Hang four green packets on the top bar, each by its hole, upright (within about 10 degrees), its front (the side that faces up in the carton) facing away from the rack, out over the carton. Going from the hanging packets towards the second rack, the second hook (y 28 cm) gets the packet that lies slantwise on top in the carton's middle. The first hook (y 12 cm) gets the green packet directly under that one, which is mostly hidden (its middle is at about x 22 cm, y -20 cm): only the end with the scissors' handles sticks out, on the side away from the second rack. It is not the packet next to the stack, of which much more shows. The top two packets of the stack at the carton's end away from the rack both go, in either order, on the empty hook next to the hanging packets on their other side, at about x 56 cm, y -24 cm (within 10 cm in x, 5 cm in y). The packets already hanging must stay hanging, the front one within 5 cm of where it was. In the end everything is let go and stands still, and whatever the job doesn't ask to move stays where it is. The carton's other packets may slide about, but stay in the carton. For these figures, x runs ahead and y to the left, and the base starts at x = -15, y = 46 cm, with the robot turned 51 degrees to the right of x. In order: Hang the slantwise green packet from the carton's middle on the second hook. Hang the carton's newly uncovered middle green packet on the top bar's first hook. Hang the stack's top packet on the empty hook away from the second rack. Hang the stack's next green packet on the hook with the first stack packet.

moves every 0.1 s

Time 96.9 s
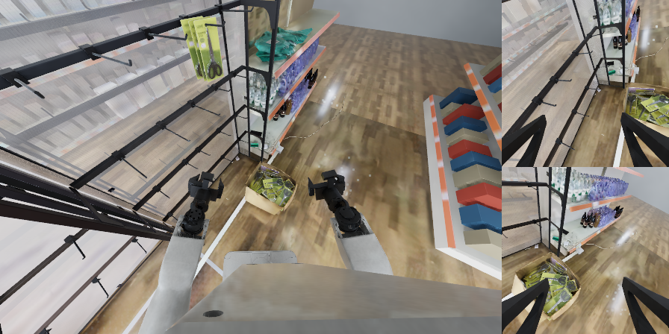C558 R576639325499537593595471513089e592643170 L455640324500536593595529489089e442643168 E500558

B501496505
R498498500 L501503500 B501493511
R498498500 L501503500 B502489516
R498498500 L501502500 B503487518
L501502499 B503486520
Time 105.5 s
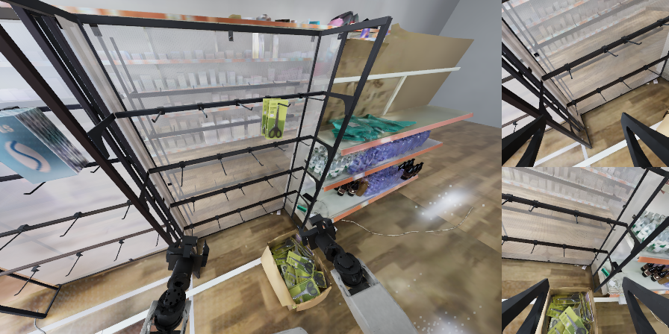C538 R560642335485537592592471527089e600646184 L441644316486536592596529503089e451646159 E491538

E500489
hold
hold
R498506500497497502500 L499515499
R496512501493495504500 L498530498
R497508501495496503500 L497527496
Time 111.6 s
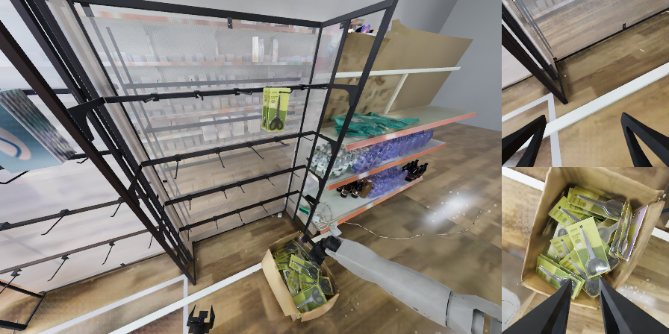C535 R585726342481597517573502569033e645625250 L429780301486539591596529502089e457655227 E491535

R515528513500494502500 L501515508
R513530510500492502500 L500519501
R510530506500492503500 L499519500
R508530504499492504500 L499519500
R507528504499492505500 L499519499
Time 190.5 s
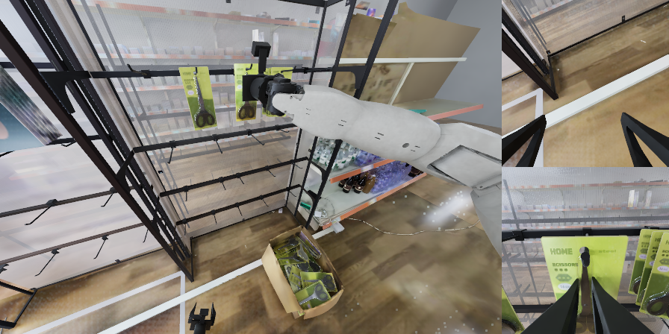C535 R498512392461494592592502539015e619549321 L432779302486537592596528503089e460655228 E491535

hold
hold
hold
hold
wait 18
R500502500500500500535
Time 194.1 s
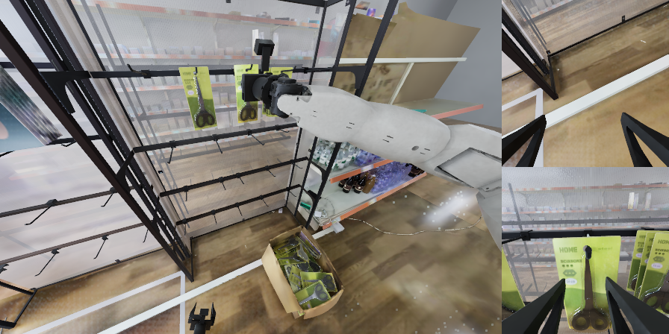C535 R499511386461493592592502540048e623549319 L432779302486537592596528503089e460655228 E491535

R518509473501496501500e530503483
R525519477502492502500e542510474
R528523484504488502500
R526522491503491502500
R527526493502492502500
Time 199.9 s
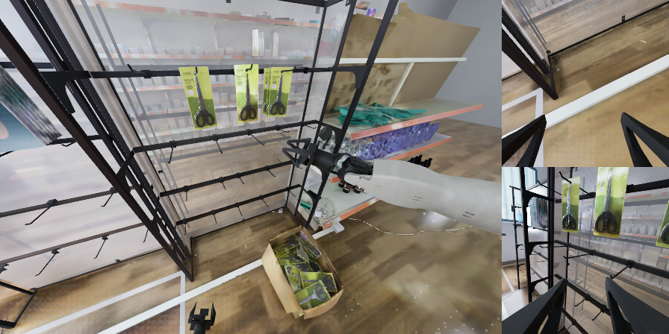C535 R530559363411483543545489589048e667567275 L432779302486537592596528503089e460655228 E491535

R493545501500498490500e496512503
R493549500500497488500e496514503
R494553499499497487500e496515502
R496556499499497488500e496516502
R496559497499497487500e496516502
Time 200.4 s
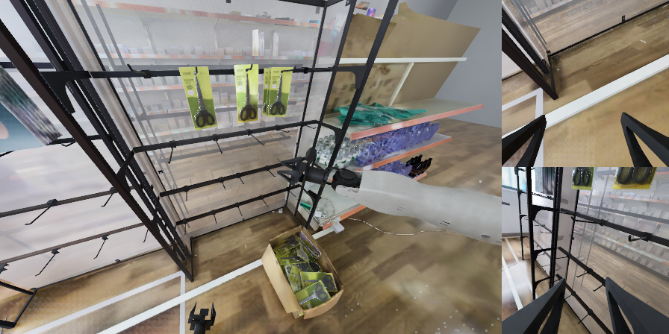C535 R528583363408503539537479590048e665573276 L432779302486537592596528503089e460655228 E491535

R497563496499497486500e495517501
R499564494499496486500e495518500
R501566493498496486500e495520499
R503569491498497485500e495520498
R504572489498497484500e495521498
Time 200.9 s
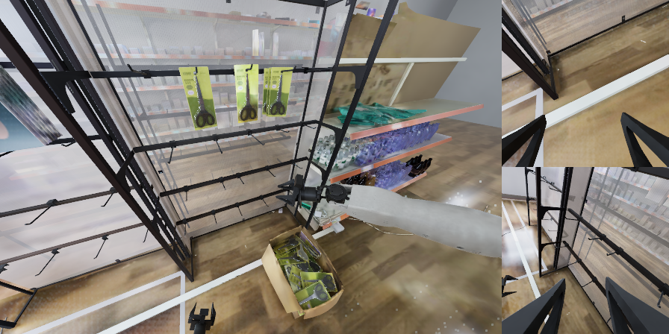C535 R529615360410528533525470592048e663581276 L432779302486537592596528503089e460655228 E491535

R506573487497496484500e495521497
R508573485497496484500e495522496
R510572484497497484500e495522495
R512572481497497484500e495522493
R514572479497496484500e495522493
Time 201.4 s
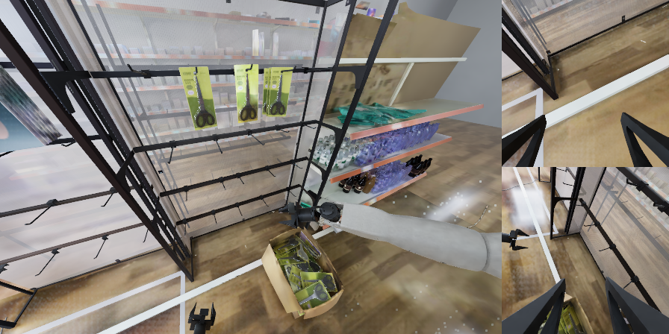C535 R535650352420554527509467594048e661590274 L432779302486537592596528503089e460655228 E491535

R516572477497496484500e495522492
R518570476497497484500e495522491
R519567474497497485500e495522489
R520565473496497485500e495521489
R522564471496497485500e495521488
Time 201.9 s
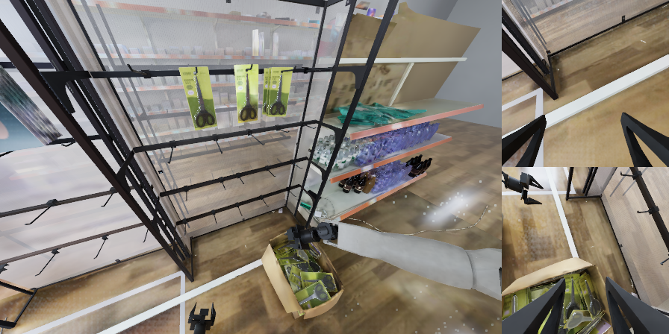C535 R545683341438576520494470595048e659599269 L432779302486537592596528503089e460655228 E491535

R522560470497497485500e495520487
R522557469497497486500e495520486
R522555469497497486500e495519486
R523551469497497487500e496518486
R522547469497498487500e496517486
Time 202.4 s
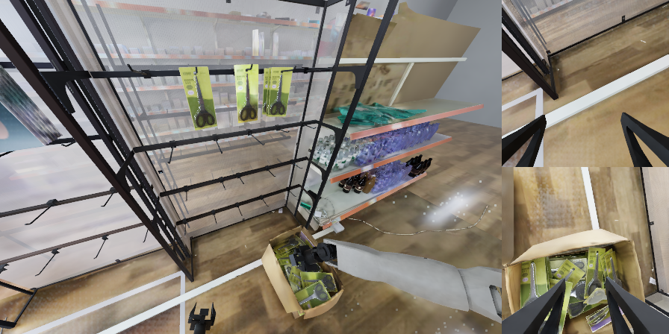C535 R558709327459590515481476595048e657607262 L432779302486537592596528503089e460655228 E491535

R523544469497498488500e496516485
R522540470497498489500e496515485
R521537470498498489500e497514486
R520534472498498489500e497513487
R518531473498498491500e497512487
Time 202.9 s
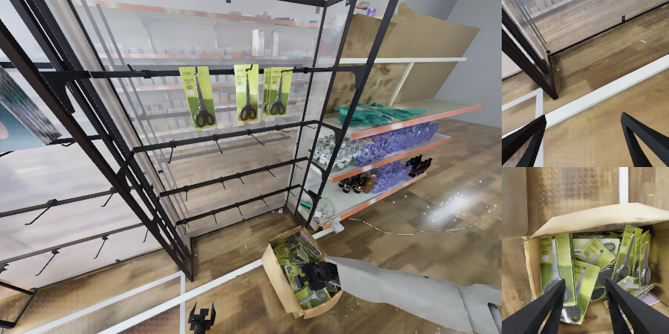C535 R570727314477597511473483595048e656613256 L432779302486537592596528503089e460655228 E491535

R516527475498498492500e497511487
R516524477498498492500e498510488
R514520480499499493500e498509490
R511517483499499495500e498507491
R510514485499499496500e499506492
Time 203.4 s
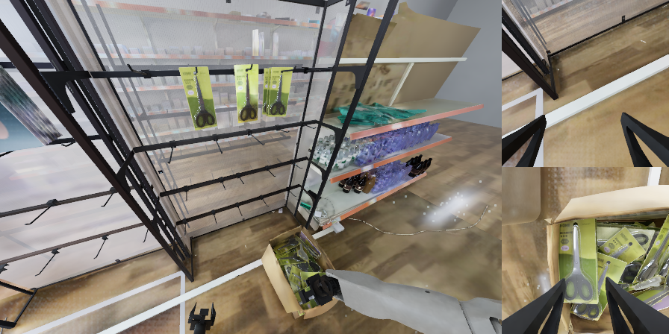C535 R577736304489599509468488594048e655616251 L432779302486537592596528503089e460655228 E491535

R508512489499499496500e498506494
R506509491499500497500e499505495
R502506495e499504497
R501503499e499503499
R500502501
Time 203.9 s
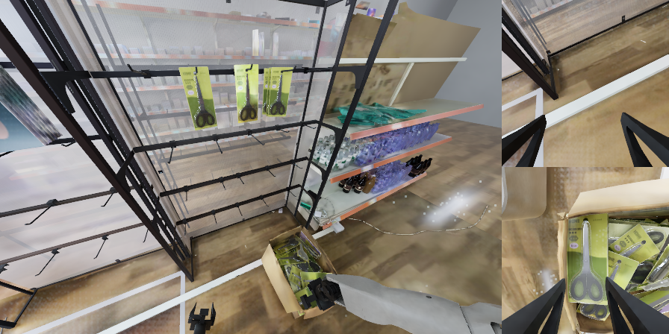C535 R580739301492599508468490594048e655617249 L432779302486537592596528503089e460655228 E491535

hold
hold
hold
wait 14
R500504500501499499485
R500507501501499499485
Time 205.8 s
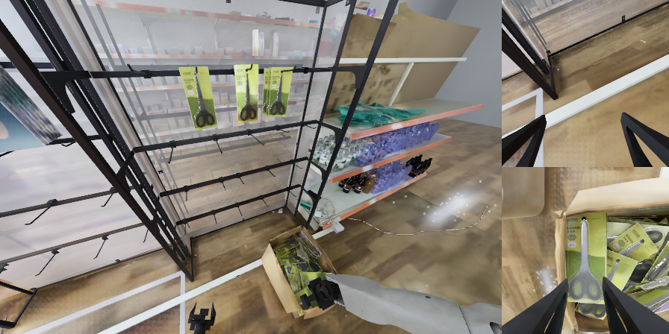C535 R580739302493599509467489594037e654618249 L432779302486537592596528503089e460655228 E491535

R499509501501499499492
R498509501
R498508500
R498508501
R499508502501499499500
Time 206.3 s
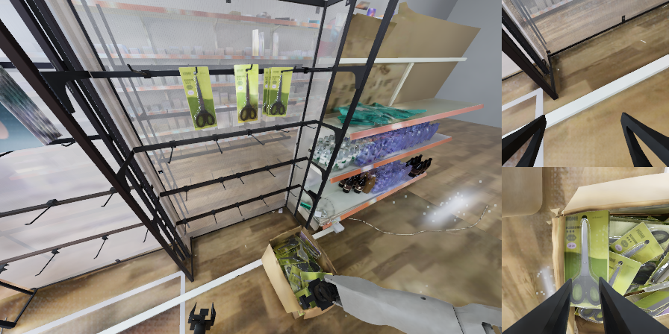C535 R580743302495599510467489594033e652620249 L432779302486537592596528503089e460655228 E491535

R498509502
R497509501501499499500
R497507503
R497506503
R498507504501499500500
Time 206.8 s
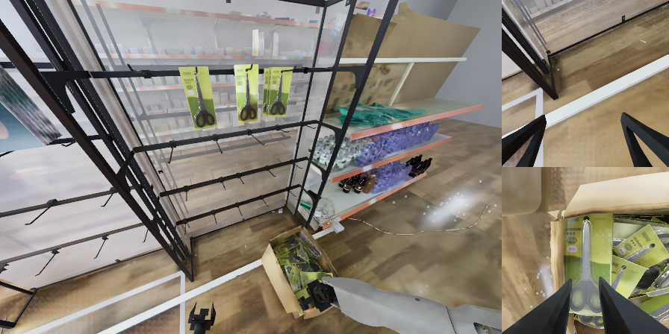C535 R580747302496599510466489593033e650622249 L432779302486537592596528503089e460655228 E491535

R499508504502498499500
R498508503
R497507502
R498507503
R498508503501499499500
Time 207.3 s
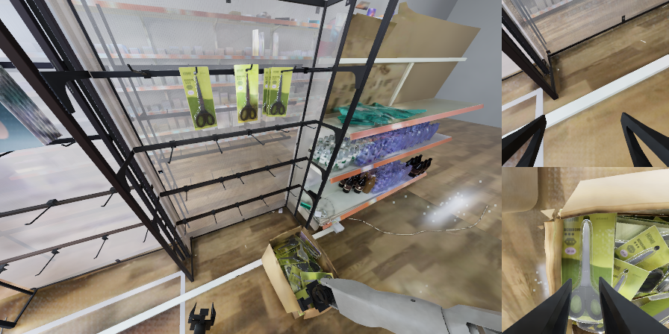C535 R580750303497599511464489593033e648624249 L432779302486537592596528503089e460655228 E491535

R498508503
R496508503
R497507503501499500500
R498507503
R498508502501499500500
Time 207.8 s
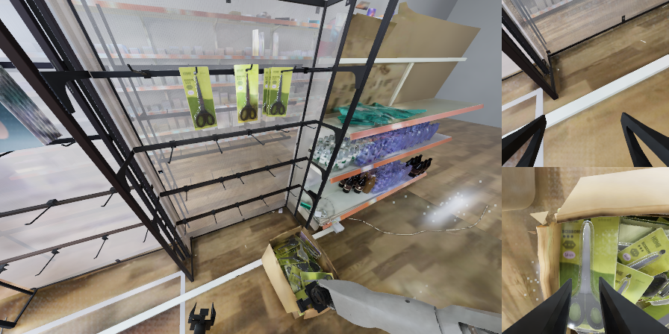C535 R579753303499599512463488592033e646626250 L432779302486537592596528503089e460655228 E491535

R498508503501499500500
R497508503501499499500
R497507503
R497507503
R498507504501499500500
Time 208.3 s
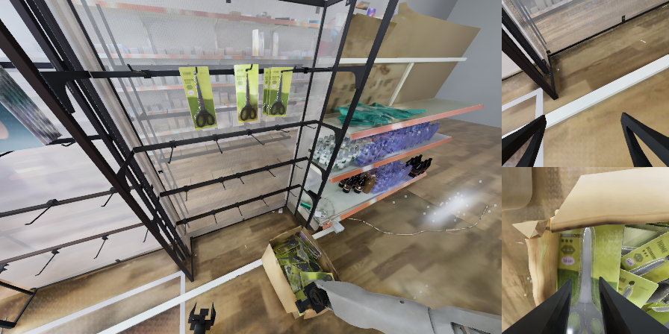C535 R579757303500599513462488592033e643628250 L432779302486537592596528503089e460655228 E491535

R499507504
R498507503
R497507503
R498507503
R498507503
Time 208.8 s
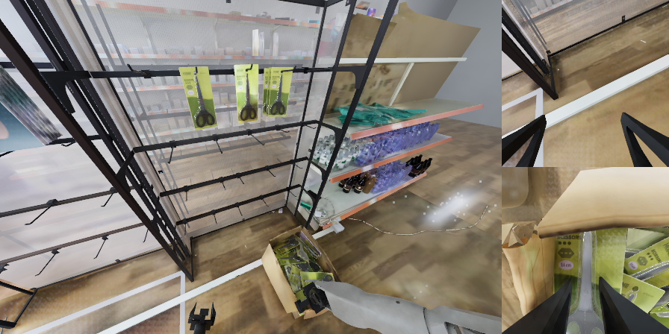C535 R579760304500599513462488592033e642630250 L432779302486537592596528503089e460655228 E491535

R498508503
R500500500
R500500500500500500500
hold
R499502501
R501503500503500501500
R500504500506499502500
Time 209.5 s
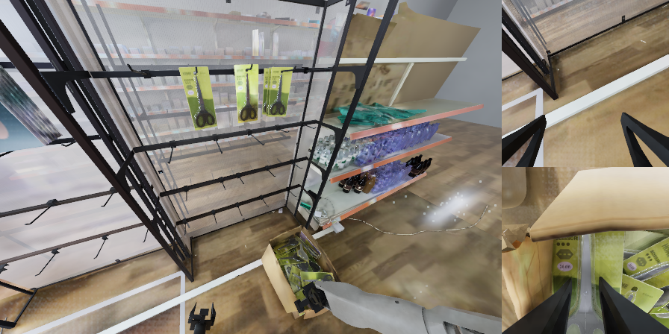C535 R579760304500599515462486591033e641630250 L432779302486537592596528503089e460655228 E491535

R500505501506499503491
R500506500503499502491
R500505500502500501470
R500504502502500501474
R501504501503499500482
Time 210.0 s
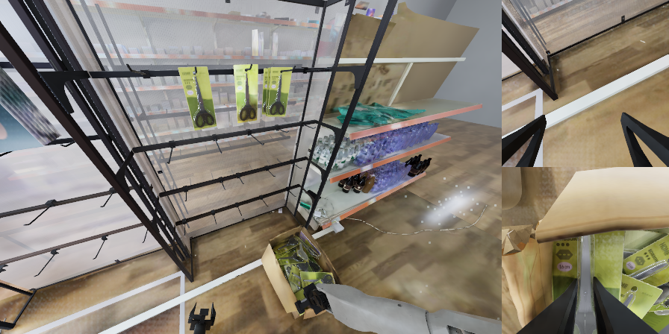C535 R579760304498598518462483591019e642630248 L432779302486537592596528503089e460655228 E491535

R501503501502499500482
R501503502501499500482
R508493508
R514482515
R515469518
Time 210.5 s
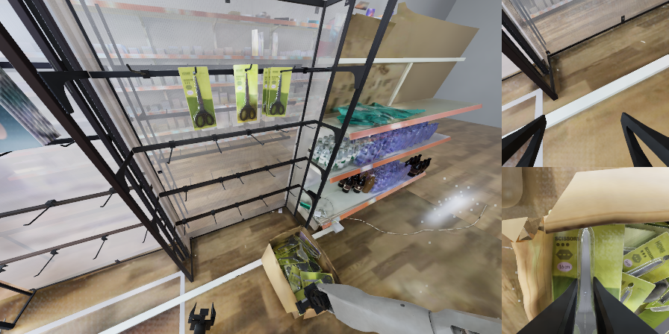C535 R580757305497598518461483590019e645628249 L432779302486537592596528503089e460655228 E491535

R518459520
R515450521
R512445517
R507443511
R505443510
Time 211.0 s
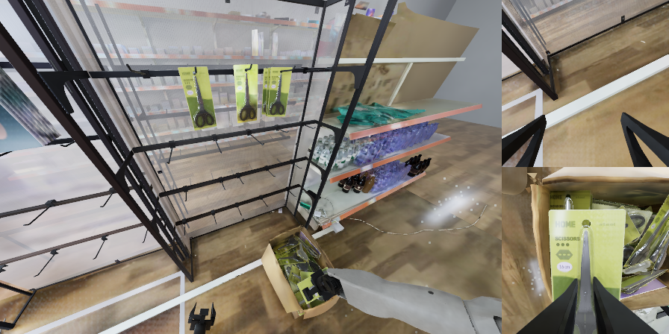C535 R584732311497598518461482590019e657614251 L432779302486537592596528503089e460655228 E491535

R503443509
R502443509
R502465507
R502488505
R504500502
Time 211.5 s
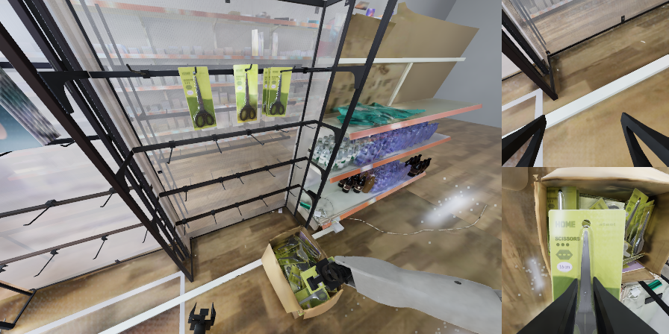C535 R586713315498598520461481590019e664603253 L432779302486537592596528503089e460655228 E491535

R499502498
hold
hold
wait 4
R498482503502500500490
R497462506504500500490
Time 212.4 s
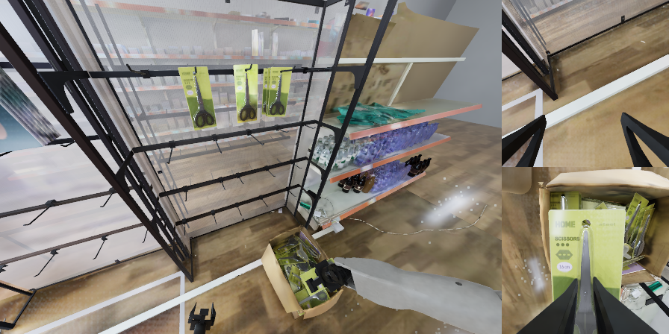C535 R583710313497598520461481590019e664601252 L432779302486537592596528503089e460655228 E491535

R496450510505501502490
R504449517506503501490
R505452517505503502490
R502454515504504503490
R502454516504505504490
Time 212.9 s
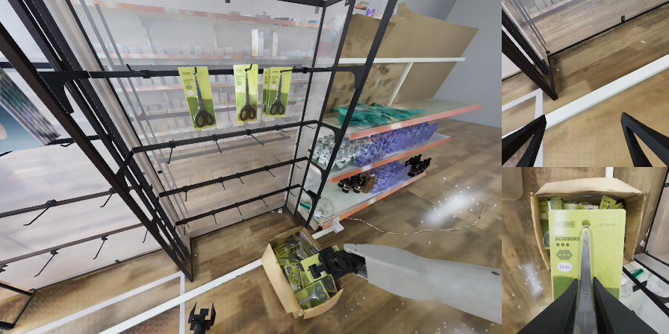C535 R582685320493596526467473590019e670589253 L432779302486537592596528503089e460655228 E491535

R503454518504505504490
R504455519504505505490
R505455520504506505490
R505456521504507505490
R505457521504507506490
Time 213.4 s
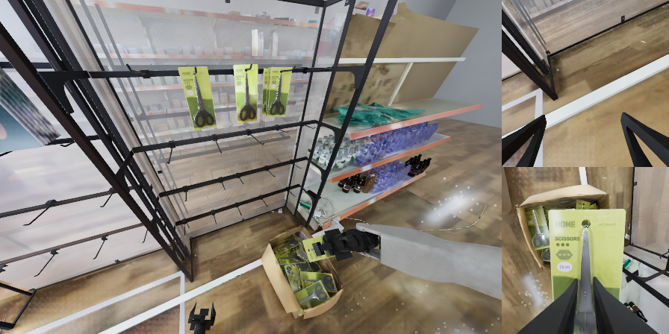C535 R582662329485593532481465592019e674576253 L432779302486537592596528503089e460655228 E491535

R505458521504507507490
R506458521504507507490
R506458522504508507490
R505458522504508507490
R505459522504508507490
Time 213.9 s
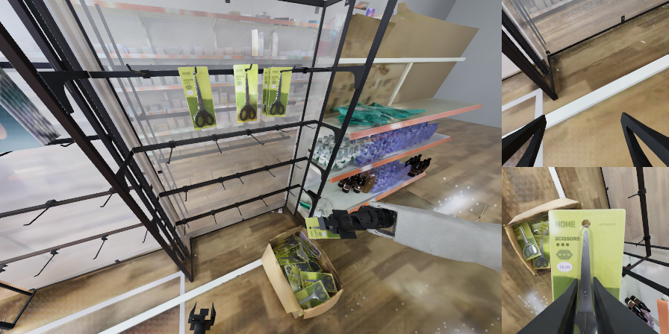C535 R583641339477589539500460591019e677565252 L432779302486537592596528503089e460655228 E491535

R505460523504508507490
R505460523504508508490
R505460524504508508490
R507460524504508508490
R507460525504508509490
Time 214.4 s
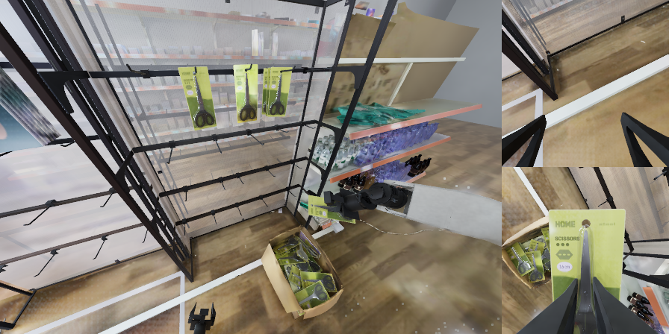C535 R583622349469583546519458589019e678557251 L432779302486537592596528503089e460655228 E491535

R506460525504508509490
R506460526504508509490
R506461525504508509490
R507462525504508509490
R506462525504508510490
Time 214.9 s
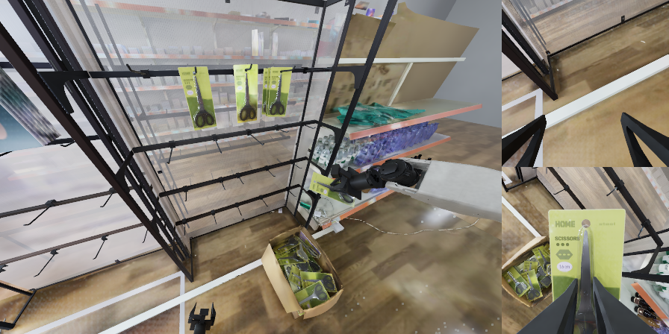C535 R584604359463576554536459584019e678554251 L432779302486537592596528503089e460655228 E491535

R506462525505508510490
R505462525505508510490
R505462524504508510490
R505462525504508511490
R504464525505508511490
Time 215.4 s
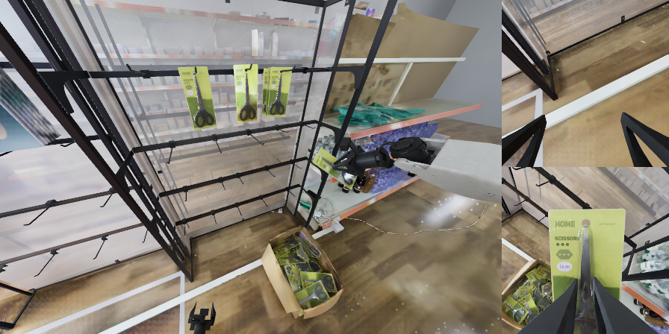C535 R586585371458565564555463575019e678554252 L432779302486537592596528503089e460655228 E491535

R504465524505507511490
R504464523504507511490
R505464524505507511490
R504464525505507512490
R503466524505506512490
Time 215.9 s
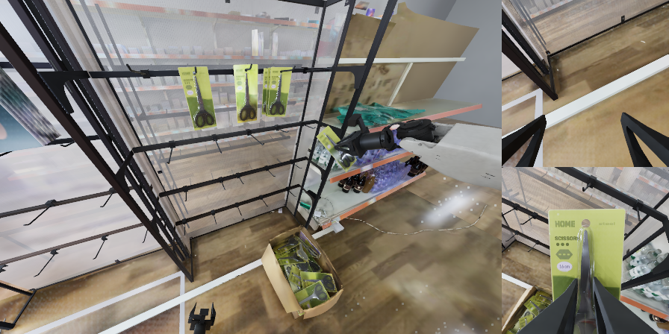C535 R588566384455550574572472563019e676559257 L432779302486537592596528503089e460655228 E491535

R503466524506506512490
R503466524506506512490
R503466523506506512490
R503466523507505513490
R503467523507505513490
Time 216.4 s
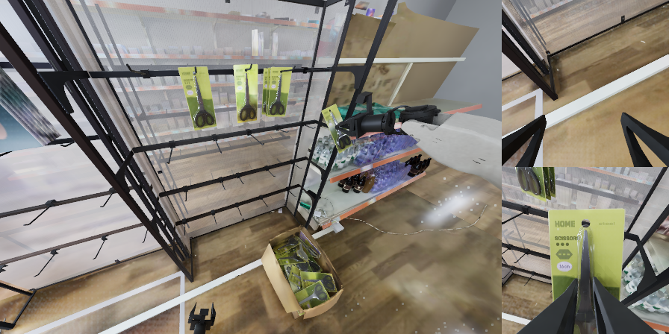C535 R589549395454533583583484553019e672566265 L432779302486537592596528503089e460655228 E491535

R504468523507505512490
R502468523508504512490
R501468522509503513490
R502470522509503513490
R501472520510502512490
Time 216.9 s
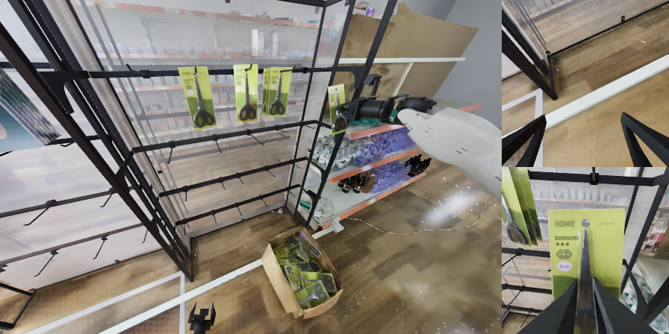C535 R590533406454511588589496546019e667573273 L432779302486537592596528503089e460655228 E491535

R501473519511502512490
R501485511506501507490
R501496504
hold
R502498500
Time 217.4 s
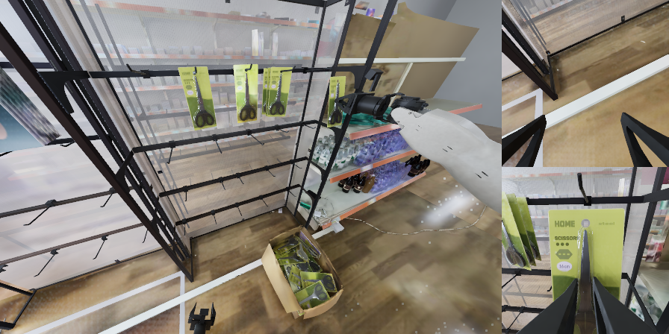C535 R590529410455501589589501545019e663578278 L432779302486537592596528503089e460655228 E491535

R502499500
hold
hold
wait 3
R499488498496500499490
R498474496493500499490
